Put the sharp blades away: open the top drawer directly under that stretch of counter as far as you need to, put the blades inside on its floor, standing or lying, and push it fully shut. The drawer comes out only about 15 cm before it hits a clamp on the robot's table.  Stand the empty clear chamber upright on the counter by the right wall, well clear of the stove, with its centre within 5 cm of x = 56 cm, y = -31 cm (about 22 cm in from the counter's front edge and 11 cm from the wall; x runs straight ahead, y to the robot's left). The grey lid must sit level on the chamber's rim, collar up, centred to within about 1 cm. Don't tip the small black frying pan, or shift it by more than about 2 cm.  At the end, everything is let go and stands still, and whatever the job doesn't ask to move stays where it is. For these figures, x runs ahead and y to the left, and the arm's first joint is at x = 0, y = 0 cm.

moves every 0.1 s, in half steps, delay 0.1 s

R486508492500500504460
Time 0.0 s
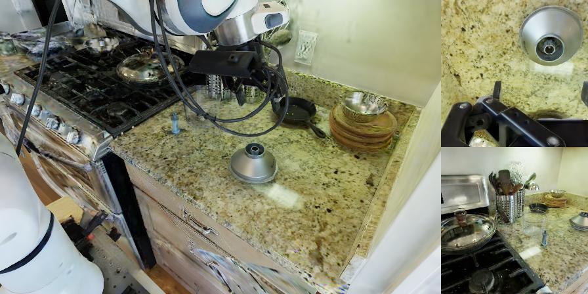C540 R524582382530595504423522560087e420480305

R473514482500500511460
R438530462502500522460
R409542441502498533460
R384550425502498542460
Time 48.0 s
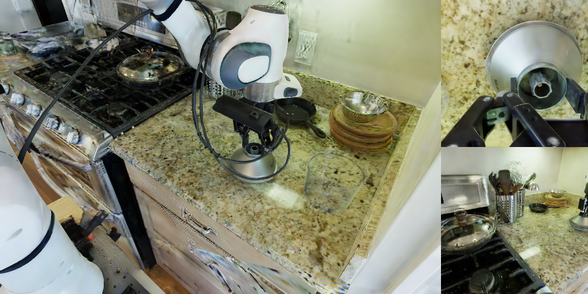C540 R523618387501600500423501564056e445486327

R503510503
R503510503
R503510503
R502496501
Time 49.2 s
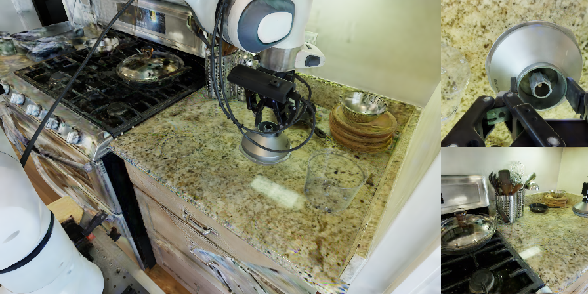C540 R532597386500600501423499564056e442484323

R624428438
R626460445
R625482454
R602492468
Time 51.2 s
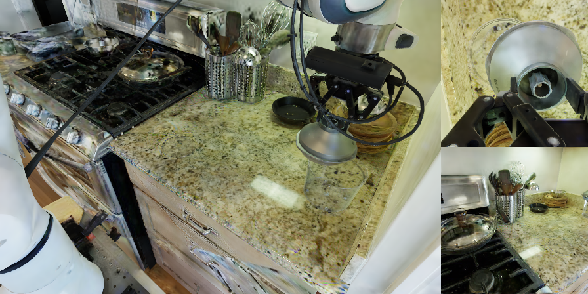C540 R563586373500600500423500563056e455490327

R496502498
R496502498
R496502498
hold
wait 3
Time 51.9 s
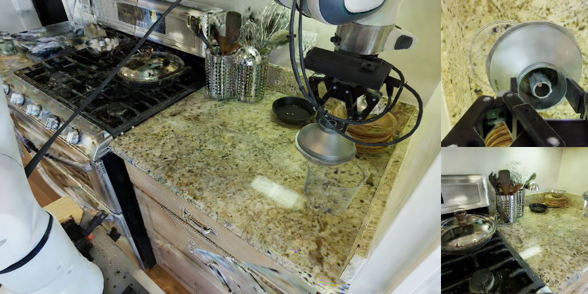C540 R562586373499600499423500563056e455489327

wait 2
R511502494
R518502488
R533506477
R548510466
R557522467
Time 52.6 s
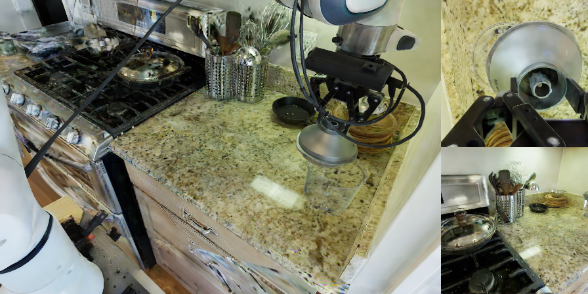C540 R563586371499600499423500564056e455490327

R561532471
R553542487
R545548501
R536548508
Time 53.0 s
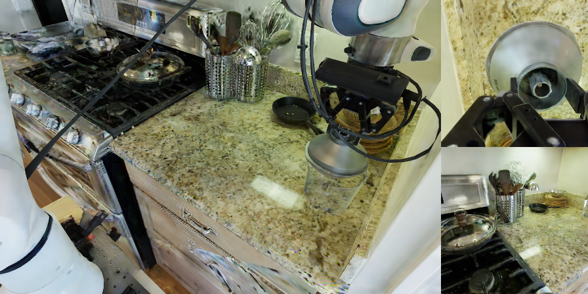C540 R567589365500600498424501565056e458491327

R529544509
R524540510
R520536508
R517532507
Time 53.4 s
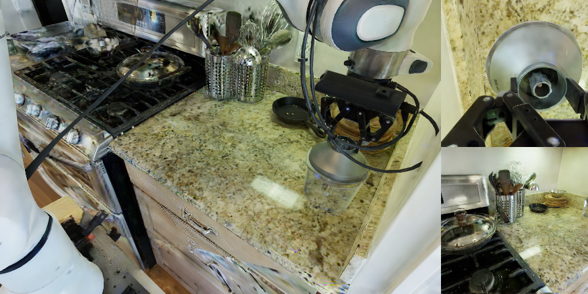C540 R569595365500600497424502565056e460492328

R515528506
R513524505504498500521
R513518505504498500521
R511514505504498500521
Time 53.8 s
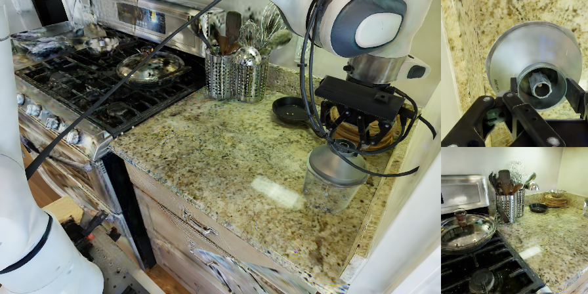C540 R569597365500600497424502565056e461493329

R511514505504498502514
R509514504
R510514502
R510512502
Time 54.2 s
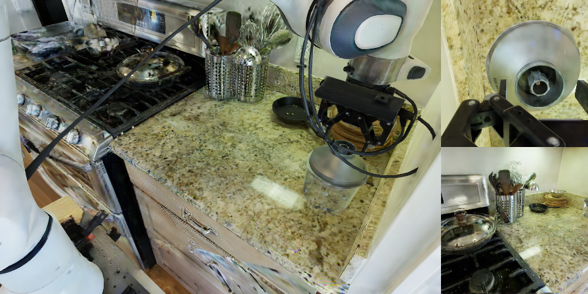C540 R569597366501600498424502565077e461493329

R510508502
R507504503
R507498505
R503496503
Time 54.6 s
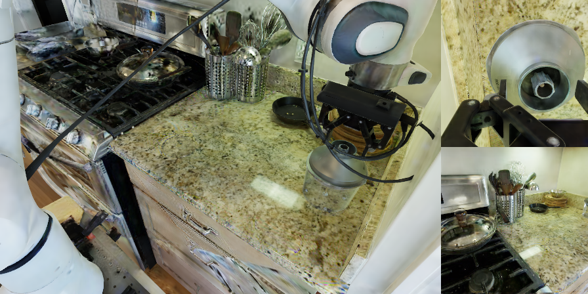C540 R570599365500600499423501564077e462494329

R501496503
hold
hold
R496500500
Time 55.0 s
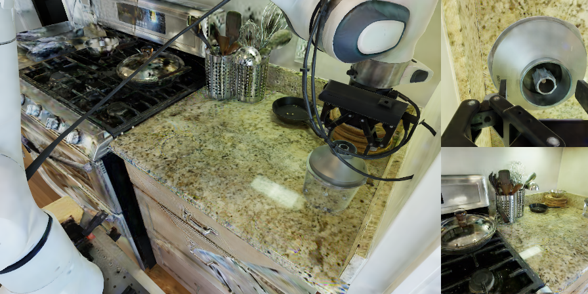C540 R571598366501600499423501564077e463494330

R496500500
R496500498
R496500498
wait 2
R498486499
R498474499
R490444498
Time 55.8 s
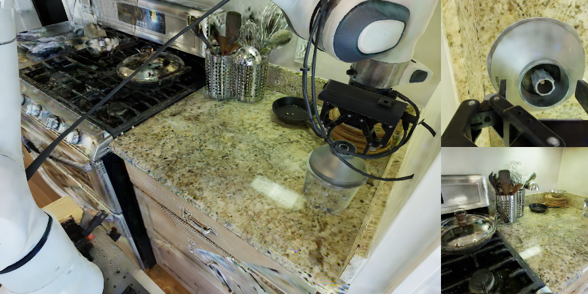C540 R571598366500600499423500564077e462494329

R479418498
R453404494501500498510
R429400488499500497510
R421420487499500497507
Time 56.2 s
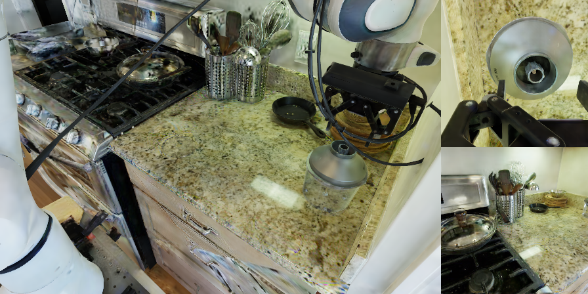C540 R570591367499600500423499564080e461493328

R420446485
R437474485
R455494484
R469502485494504498500
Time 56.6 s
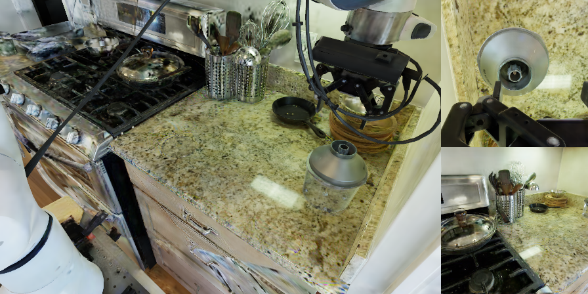C540 R562579367499600502422498563087e452487323

R479506487494504498500
R482504491495502496500
R484502491495502496500
R487498495
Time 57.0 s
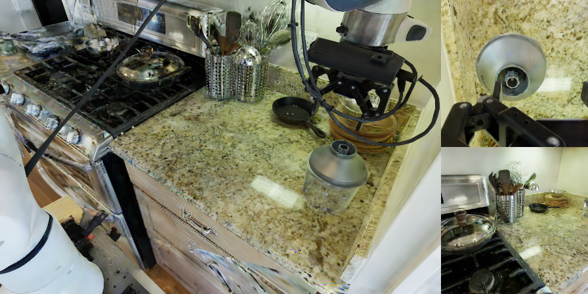C540 R560580365499600500422499563087e451487323

R493496497
R499498497
R502500496
R503502497
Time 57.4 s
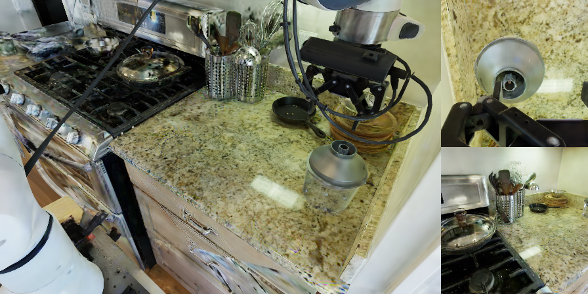C540 R558579365500600499423501564087e449486322

R505502498
R504502500
R504500502
R504500502
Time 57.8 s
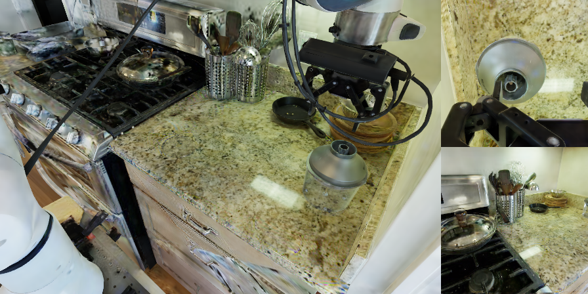C540 R558579365501600499423501564087e448486321

R504500502
R504500502
R504500502
R504500502
R504500502
R504500502
R504500502
R504500502
R504500502
R504502502
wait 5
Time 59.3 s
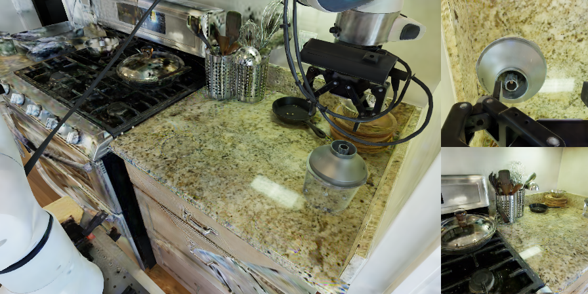C540 R559580365501600499423501564087e449486322

hold
hold
hold
hold
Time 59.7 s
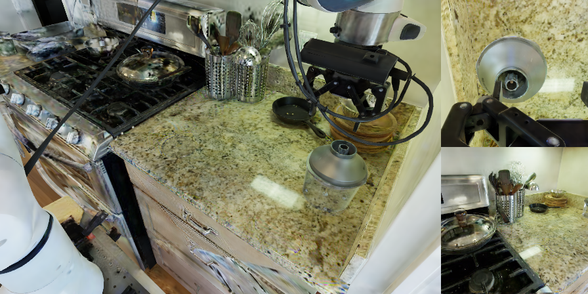C540 R559580365501600499423501564087e449486322

hold
hold
hold
hold
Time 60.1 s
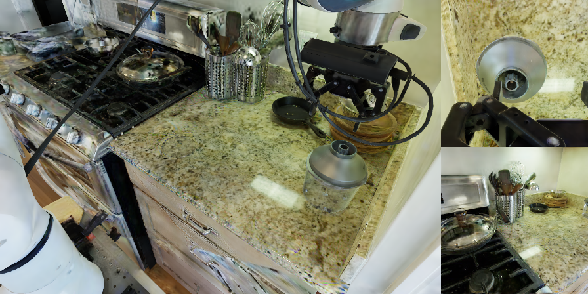C540 R559580365501600499423501564087e449486322

done
